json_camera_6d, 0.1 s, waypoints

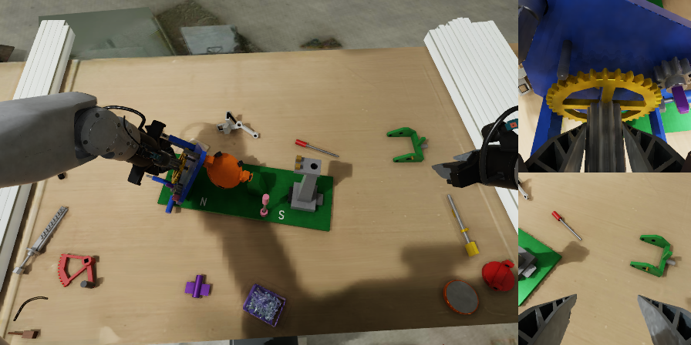R 360 -19 597, -22 -10 97, 92 -35 17, 50. L -217 -26 750, 31 19 93, -36 93 -7, 28. Camera 757, 0 -46 -89
{"right": {"position": [0.360, -0.019, 0.597], "rotation": [-0.320, -0.933, -0.164, 0.922, -0.346, 0.174], "gripper": 0.050}, "left": {"position": [-0.217, -0.026, 0.750], "rotation": [0.877, 0.316, -0.361, -0.364, 0.929, -0.072], "gripper": 0.028}}

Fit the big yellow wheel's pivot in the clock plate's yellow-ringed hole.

{"right": {"position": [0.360, -0.019, 0.597], "rotation": [-0.329, -0.930, -0.166, 0.918, -0.356, 0.176], "gripper": 0.050}, "left": {"position": [-0.212, -0.024, 0.753], "rotation": [0.884, 0.313, -0.348, -0.358, 0.931, -0.070], "gripper": 0.000}}
